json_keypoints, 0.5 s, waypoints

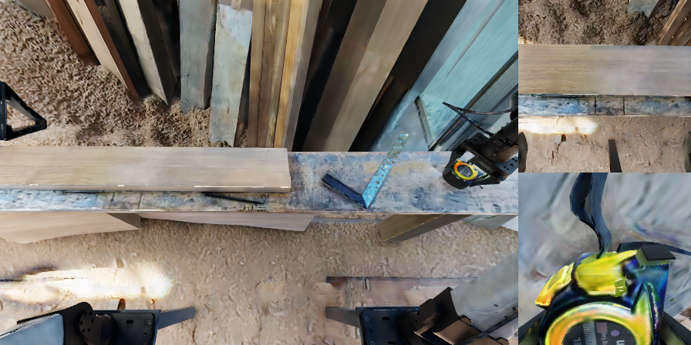R 332 -519 46, -6 4 -100, -83 -56 3, 63. L 277 355 314, 49 -1 -87, 0 -100 1, 98. Camera 62 -2 562, 47 -1 -88, -1 -100 0
{"right": {"points": [339.6, -524.0, 166.0, 366.1, -496.2, 45.1, 297.8, -542.6, 47.7]}, "left": {"points": [218.8, 355.3, 419.1, 277.3, 295.5, 314.7, 277.6, 413.7, 314.0]}}

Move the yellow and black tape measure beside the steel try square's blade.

{"right": {"points": [337.6, -394.5, 173.4, 366.1, -373.3, 53.4, 306.2, -412.1, 53.5]}, "left": {"points": [218.8, 355.3, 419.1, 277.3, 295.5, 314.7, 277.6, 413.7, 314.1]}}
